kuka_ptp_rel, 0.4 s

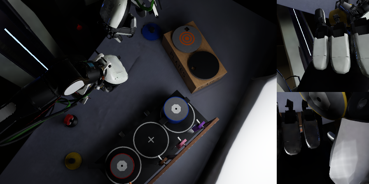R joints -2 -84 54 0 -46 -52, 281 43 144, -77 11 -63, -45 -79 42, 65, tips 43 115 71, 46 25 78, 22 74 7, 36 73 -8, 46 74 -26. L joints -21 -29 47 143 -91 -25, 294 231 207, -27 27 -92, -14 -96 -24, 82, tips 44 -122 68, 44 -13 73, 24 -71 8, 36 -69 -6, 50 -67 -21. Camera 542 -80 833, -16 23 -96, 82 58 0

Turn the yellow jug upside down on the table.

R: PTP_REL {A1 -2.41, A2 -0.64, A3 -7.82, A4 -18.93, A5 2.85, A6 9.81}
R: GRIP(20.9)
L: PTP_REL {A1 1.03, A2 -5.81, A3 9.43, A4 3.54, A5 -1.94, A6 -4.29}
L: GRIP(87.1)
